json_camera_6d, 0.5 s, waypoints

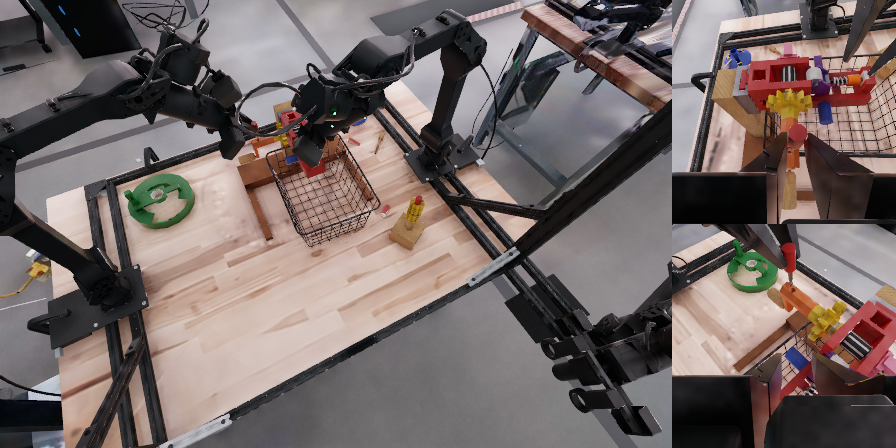R -78 -183 684, -66 15 73, 31 -84 45, 20. L -184 -208 685, 60 3 80, 41 84 -35, 11. Camera 774, 1 -50 -87
{"right": {"position": [-0.078, -0.183, 0.684], "rotation": [-0.682, -0.525, -0.509, 0.305, -0.837, 0.455], "gripper": 0.020}, "left": {"position": [-0.184, -0.208, 0.685], "rotation": [0.680, -0.539, -0.497, 0.415, 0.842, -0.346], "gripper": 0.011}}

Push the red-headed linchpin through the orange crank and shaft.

{"right": {"position": [-0.078, -0.183, 0.683], "rotation": [-0.681, -0.526, -0.510, 0.306, -0.837, 0.454], "gripper": 0.019}, "left": {"position": [-0.185, -0.210, 0.689], "rotation": [0.679, -0.536, -0.501, 0.416, 0.844, -0.340], "gripper": 0.000}}
